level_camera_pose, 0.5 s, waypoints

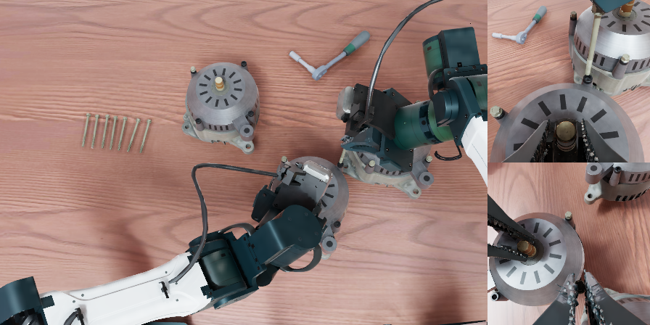R 110 707 293, -69 72 10, 19 4 98, 8. L 51 759 242, 44 51 74, 85 1 -52, 13. Camera 921, -6 93 35, 100 7 0
R527677323431572510519504598008 L513690311544551574585501448013

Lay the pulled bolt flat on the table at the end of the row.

R520666323428570498518522596004 L509684307542538582588505452024
